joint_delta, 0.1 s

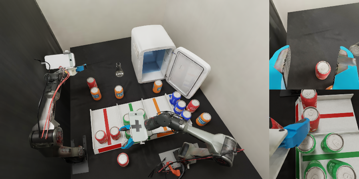R joints 38 69 -52 42 46 73, 72 43 153, -6 71 -70, 99 12 3, 88. L joints 78 85 -85 0 39 137, 508 354 301, 82 8 -57, 9 -100 -1, 74. Camera -131 -11 971, 56 -2 -83, -1 -100 2

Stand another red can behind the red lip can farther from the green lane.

R588471513383506654501 L500500500500500500501
